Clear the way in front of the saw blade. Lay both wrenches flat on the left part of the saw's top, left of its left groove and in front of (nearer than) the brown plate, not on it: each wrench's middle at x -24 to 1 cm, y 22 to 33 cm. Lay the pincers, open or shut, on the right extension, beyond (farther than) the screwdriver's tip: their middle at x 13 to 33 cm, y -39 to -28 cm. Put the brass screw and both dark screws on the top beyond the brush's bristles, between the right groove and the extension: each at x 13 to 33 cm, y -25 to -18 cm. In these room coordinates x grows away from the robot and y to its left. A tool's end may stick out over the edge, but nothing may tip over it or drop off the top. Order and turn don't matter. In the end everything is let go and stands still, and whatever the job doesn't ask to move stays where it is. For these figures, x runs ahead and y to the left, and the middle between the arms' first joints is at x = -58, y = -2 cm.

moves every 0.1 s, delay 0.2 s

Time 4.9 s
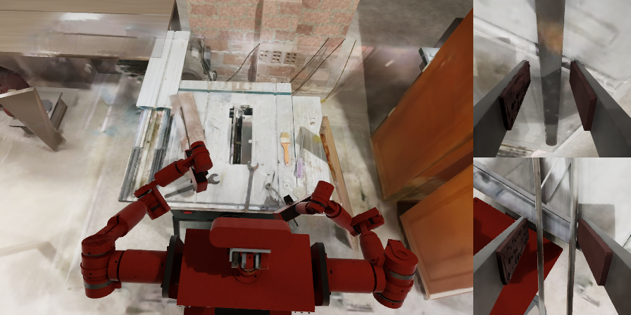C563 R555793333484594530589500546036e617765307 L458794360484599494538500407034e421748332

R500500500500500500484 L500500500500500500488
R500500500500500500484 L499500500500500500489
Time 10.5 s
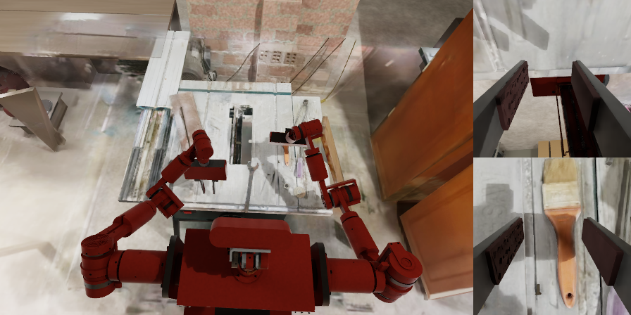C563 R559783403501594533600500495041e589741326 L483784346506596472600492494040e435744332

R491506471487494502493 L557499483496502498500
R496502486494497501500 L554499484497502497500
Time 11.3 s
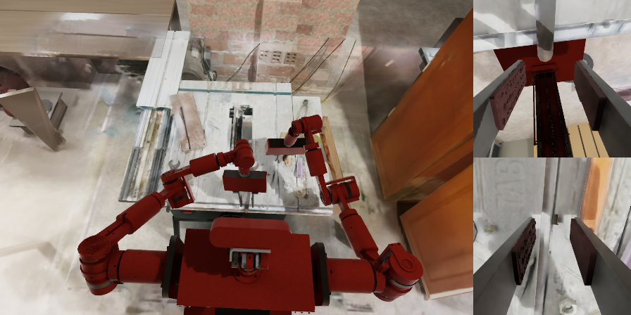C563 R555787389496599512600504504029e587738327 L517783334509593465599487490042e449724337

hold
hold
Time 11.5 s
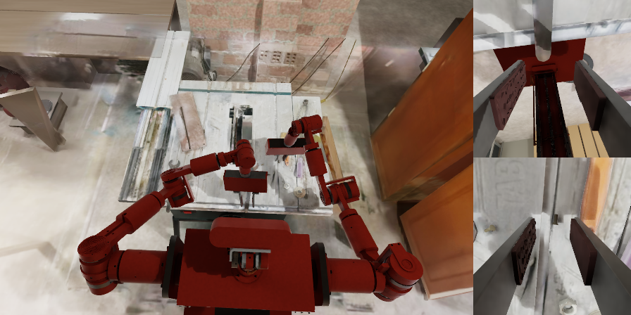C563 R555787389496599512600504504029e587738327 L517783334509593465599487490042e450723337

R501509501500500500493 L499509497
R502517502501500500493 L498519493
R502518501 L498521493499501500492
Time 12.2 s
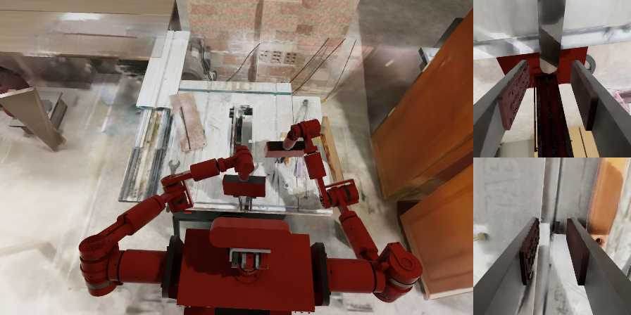C563 R554794390495599513600504505018e587741325 L516793332508593464599488490035e449731334

R500500500500500500484 L500503500500500500471
R500500500500500500495 L500500500500500500487
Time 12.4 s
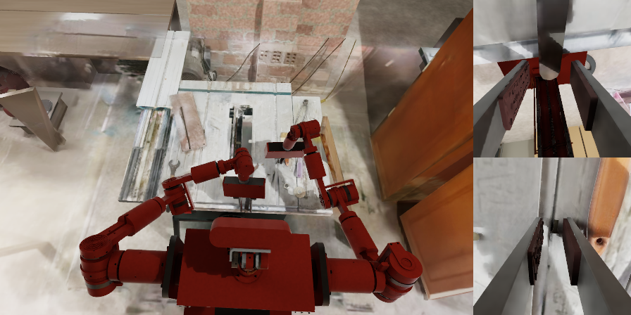C563 R554794390495599512600504505006e587741325 L516794332508593464599487490019e449733333

R500500500500500500495 L500500500500500500488
R500500500500500500495 L500500500500500500488
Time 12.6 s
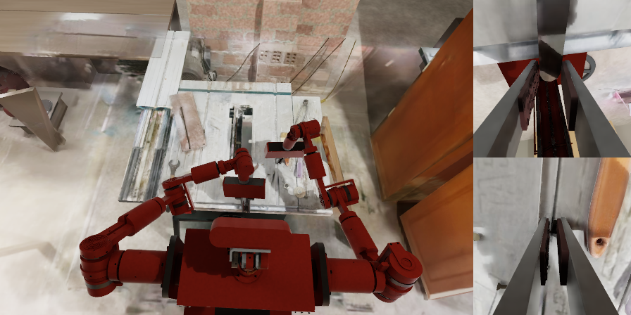C563 R554794390495599513600504505006e587741325 L516794332508593464599487490019e449733333

L500500500500500500488
R501487505503500500495 L496489495
R502474511505500500495 L493478489
R503476529511501500495 L472482490
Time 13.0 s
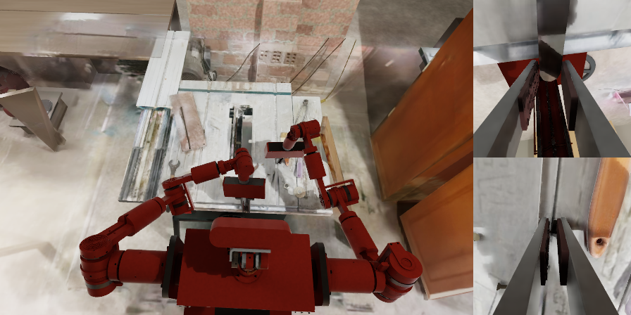C563 R554792391495599514600504505006e587741326 L516793331508593464599487490019e448733334

R505483545517501501495 L453489494500499500490e462526499
R507493553521501501495 L443496497e458531495
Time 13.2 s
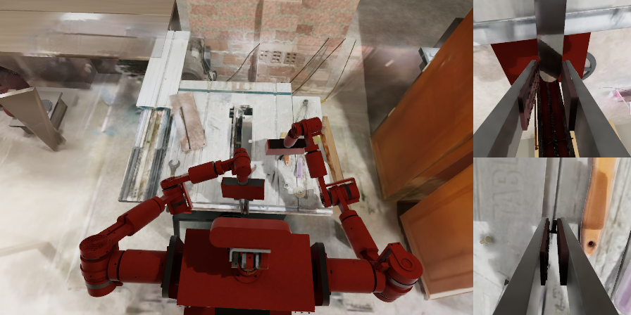C563 R555786396495598522600504505006e588740327 L511788329509593464598487489018e443736334

R507499556522502500495 L443499498
R507502558521502500495 L443500498
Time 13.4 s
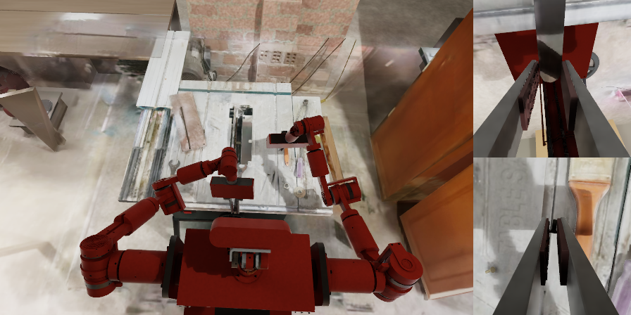C563 R557784408495593537600503505006e590740326 L499787329509593464599487490018e434740335

R508502560521501501495 L443501498500499500490
R508502558520501501495 L443502498e458520487
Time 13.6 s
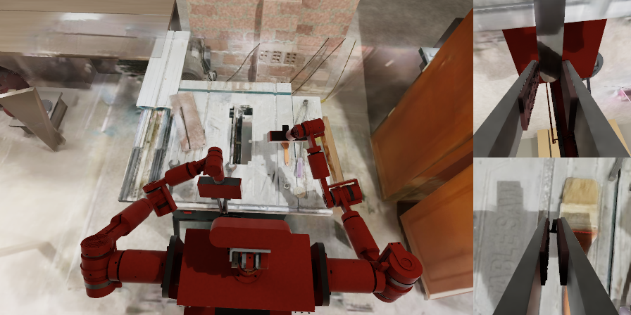C563 R558784421496586552600502504006e591742326 L487787329509593464599487490018e425744334

R508501556519502500495 L443502498500498500490e460519484
R505501542517502500495 L443503498
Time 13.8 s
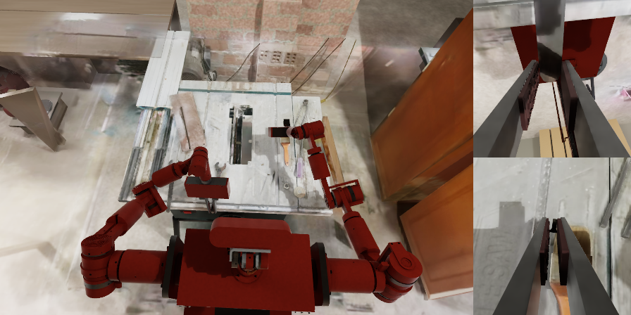C563 R561785433497577564600502503006e592743326 L474787329509593464599487492018e415748332

R503500530514501500495 L442504498
R502506520507500500495 L451503498
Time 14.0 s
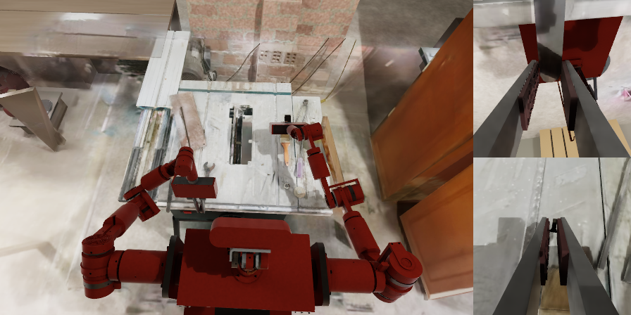C563 R563785443499568574600501501006e592743326 L463788329510593465599487493018e406751330

R502511515 L459503498
R500513511 L473506498
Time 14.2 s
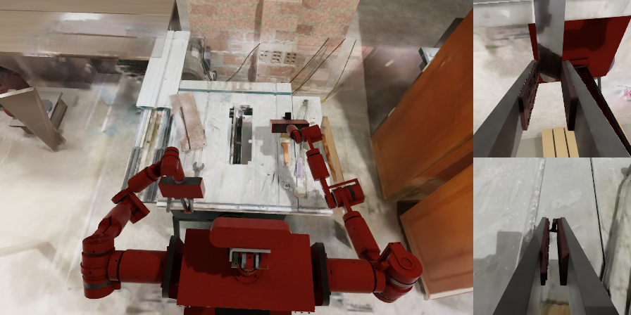C563 R564788447499564577600500501006e592742326 L451788329509593465599487493018e397751327

R499515507 L482509499
R499509503500500500514 L492513499
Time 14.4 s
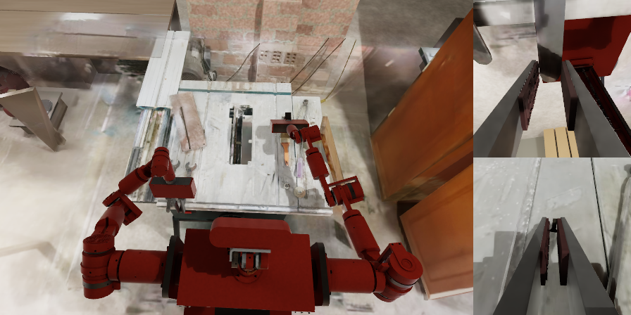C563 R565790450499563577600500501006e591740327 L445789329509593465599488493018e391752325

R500502501500500500512 L497516500
L499511500500499500514
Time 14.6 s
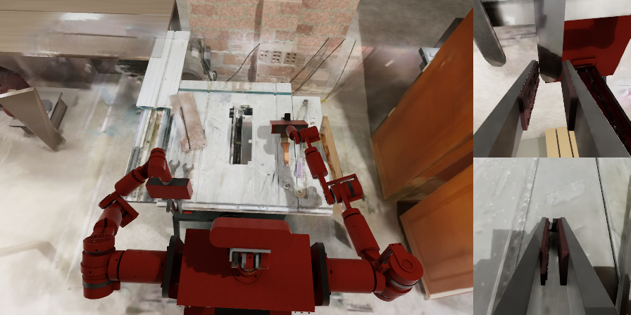C563 R564793451499563577600500501012e590738328 L444792329510593465599486492018e389753323

L499504500500499500514
L499501500500499501506
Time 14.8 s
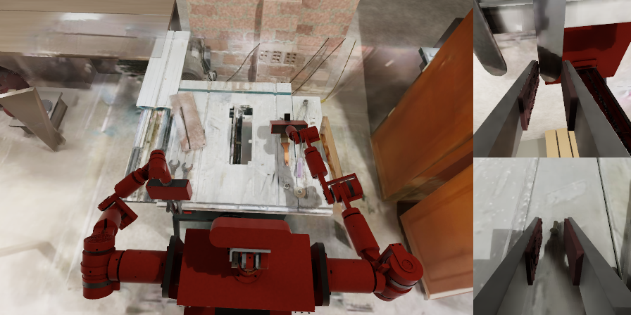C563 R564793451499564577600500501018e590738328 L444794329510593465599486493025e388753322

hold
hold
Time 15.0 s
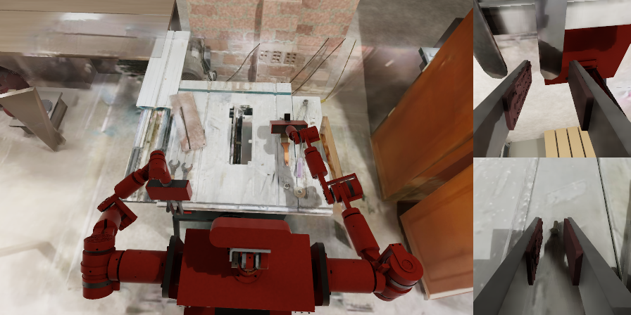C563 R564793451499564577600500501018e590738328 L443794329510593465599487494032e388754322

hold
R499488495 L500485499
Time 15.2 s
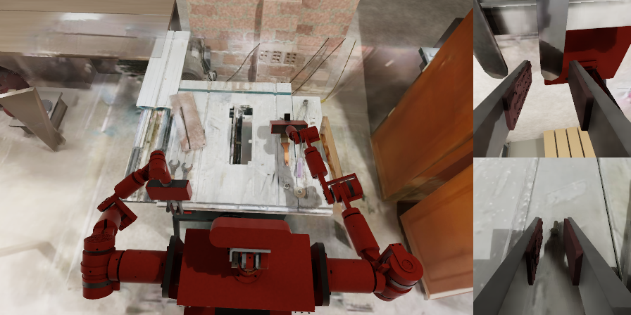C563 R564793451499564577600500501018e590739328 L443795329510593465599487494031e388753322

R499476490 L500471499
R497481483498495498500 L480469507501500501513
R496489478495491496500 L460473513501500503513
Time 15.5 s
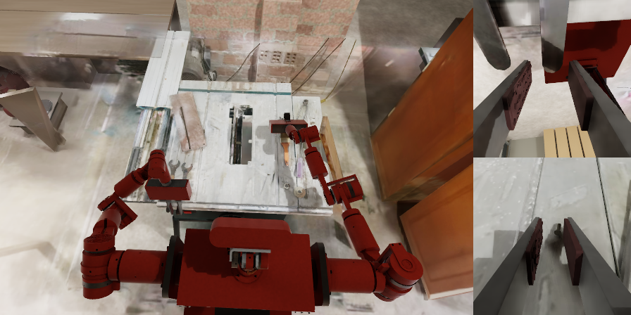C563 R563786449498563578600500502018e591741327 L443789329509593464599488494031e388751324

R493495468492487494500 L448480516502499505520
R490497460491484492500 L444485518502499506515
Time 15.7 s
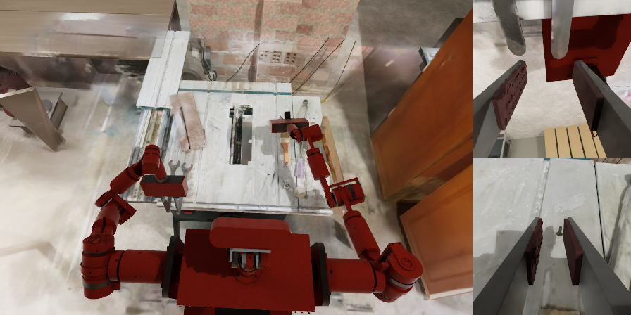C563 R562784444496566575600497508018e594743326 L435783332508593465599490494044e384747325

R488499452488480490500 L444488517501499506519
R486499447487476489500 L446488516502498505514e468473493
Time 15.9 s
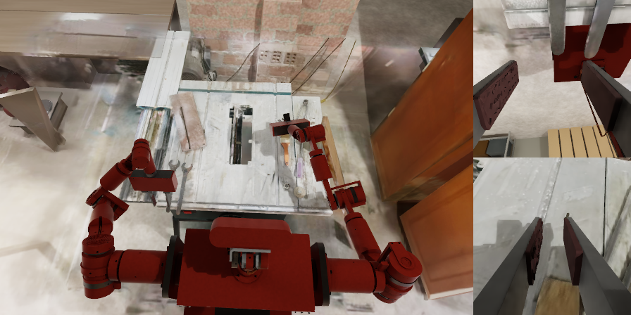C563 R560783436491571570597492521018e596746324 L423780336504594467600494494060e378742325

R486499446486475489500e498501499 L460491512502498504511e474477494
R486501446486476488500e493497501 L472494509501499503506
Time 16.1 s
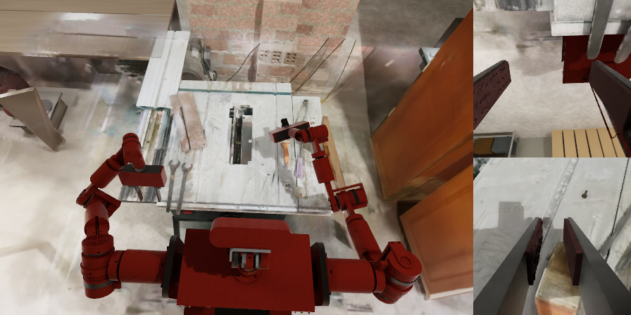C563 R556782425485579560591487539018e597747324 L412778340501595468600498495074e371738324

R485502447486475488500 L487497505
R486503448486474488500 L496499501
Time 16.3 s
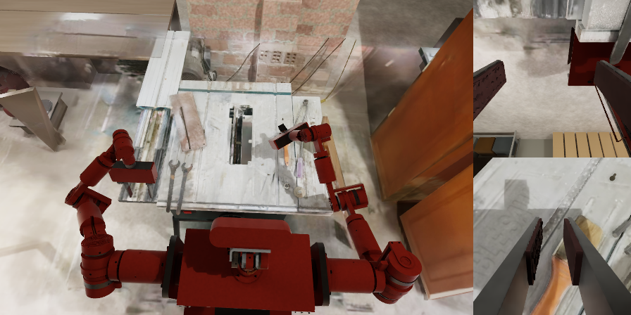C563 R553784413483586547581485557018e596746324 L406776342499595469600499495080e368734323

R486502448486475488506
R486504447486475488506 Le495492500
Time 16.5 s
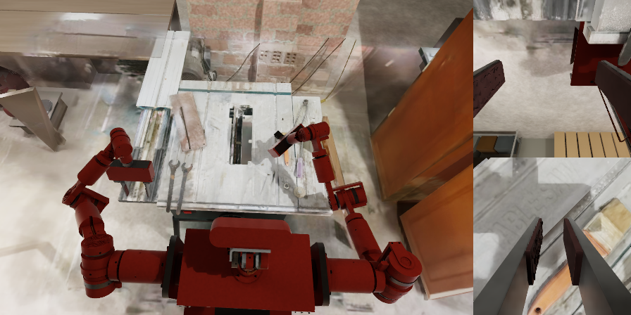C563 R550784402482592534567486573018e595744325 L405776342498595469600500496080e367734323

R487505449486475488506 Le495491500
R487506451486475488500
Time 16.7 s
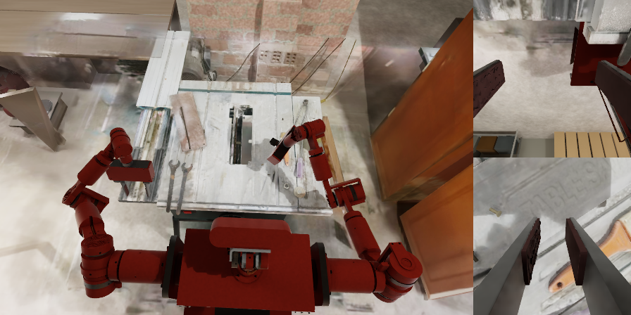C563 R546785391485597520550489586023e592741327 L405776342499595469600500496080e366733323

R490503463490481491500e478492498
R493502475493487494500e482496496
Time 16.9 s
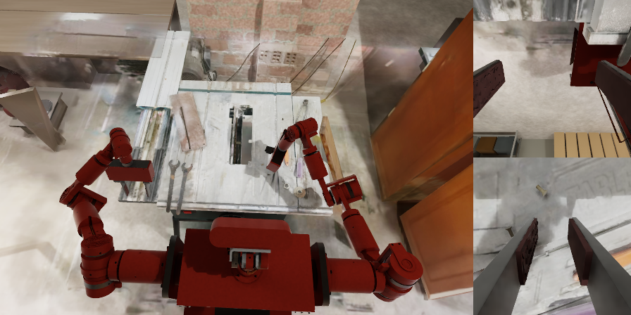C563 R543787380491599507532496594027e588739327 L405776342498595469600500496080e366732323

R496501488497494497500
R499500497
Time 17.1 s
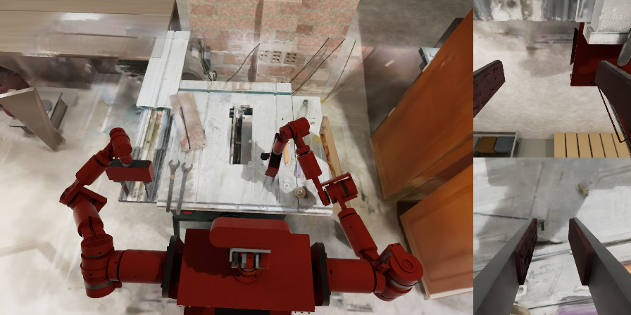C563 R541787375495600501522500598027e584738327 L405776342499595469600500496080e366732323

hold
hold
